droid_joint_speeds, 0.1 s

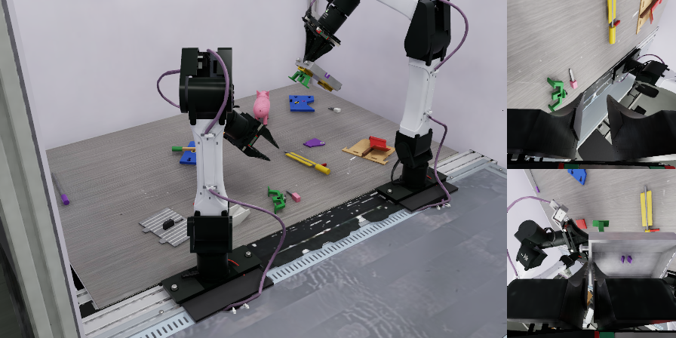R joints 4 91 104 -81 -32 31, 294 -175 293, 28 56 -78, -25 -74 -62, 4. L joints -35 96 61 -29 39 -38, 214 5 111, -6 -72 -69, -7 -68 73, 34. Camera -726 720 745, 71 -50 -50, -58 -82 0

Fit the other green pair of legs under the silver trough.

[0.00, 0.00, 0.00, -0.01, 0.00, 0.00, 1.00, -0.13, -0.14, -0.17, -0.39, -0.44, -1.21, 0.66]
